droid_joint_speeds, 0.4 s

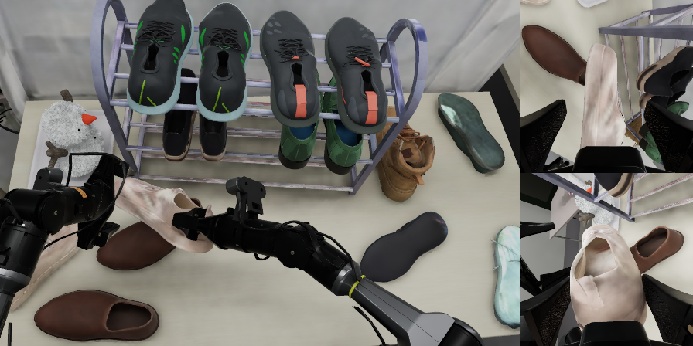R joints 41 84 -63 40 25 17, 270 42 268, 38 73 -57, 8 -64 -76, 86. L joints -12 79 -73 -14 61 -74, 315 184 287, 43 -30 -85, 80 -31 51, 99. Camera -3 6 1046, 43 -10 -90, -5 -99 9

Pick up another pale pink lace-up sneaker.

[0.02, 0.00, 0.00, -0.03, 0.00, 0.04, 0.54, 0.18, 0.11, 0.00, 0.26, 0.03, 0.66, 0.00]
